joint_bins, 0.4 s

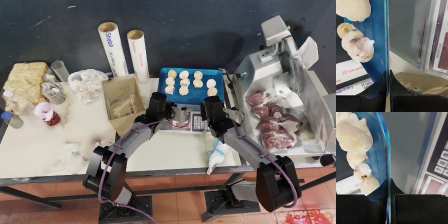R joints 18 75 47 -8 23 104, 393 -141 174, 83 -15 -53, -53 6 -85, 3. L joints -27 88 58 0 4 80, 422 36 172, 73 -46 -51, -54 8 -84, 2. Camera -133 50 939, 54 -3 -84, -7 -100 -1

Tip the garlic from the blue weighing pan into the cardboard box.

129 129 127 129 129 128 0 128 129 129 128 128 127 0
